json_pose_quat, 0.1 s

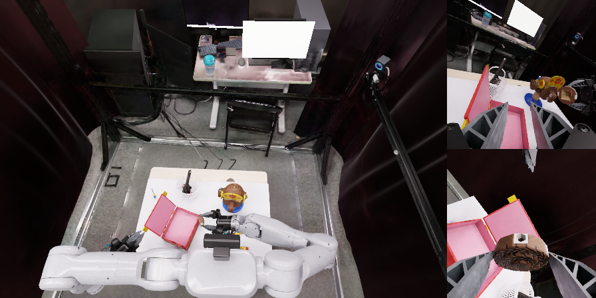R 256 108 298, 14 96 -23, 57 11 82, 58. L 172 380 345, 80 -53 -28, -37 -80 47, 24. Camera -105 -16 1518, 54 3 -84, 4 -100 -1
{"right": {"position": [0.256, 0.108, 0.298], "rotation": [0.135, -0.274, -0.734, -0.606], "gripper": 0.058}, "left": {"position": [0.172, 0.380, 0.345], "rotation": [0.313, 0.799, -0.032, 0.513], "gripper": 0.024}}

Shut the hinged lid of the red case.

{"right": {"rotation": [0.134, -0.274, -0.735, -0.606], "gripper": 0.016}, "left": {"position": [0.181, 0.401, 0.319], "rotation": [0.283, 0.806, -0.033, 0.518], "gripper": 0.023}}
